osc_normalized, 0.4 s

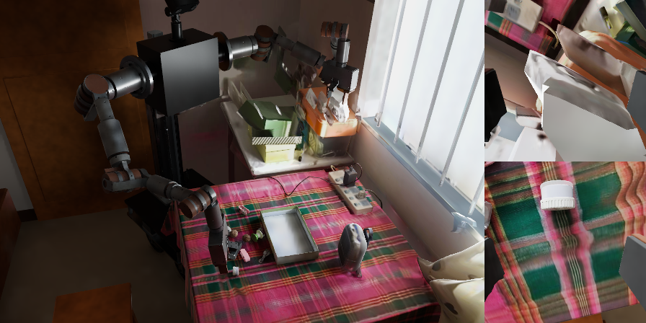R 654 -354 67, 10 10 -99, 74 -67 1, 72. L 478 427 344, 0 2 -100, -100 -3 0, 72. Camera 1400 -949 1117, -61 55 -56, 67 74 0

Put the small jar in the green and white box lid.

[0.068, 0.097, 0.024, -0.042, 0.025, 0.098, -1.00, 0.000, 0.000, 0.000, 0.000, 0.000, 0.000, -0.99]
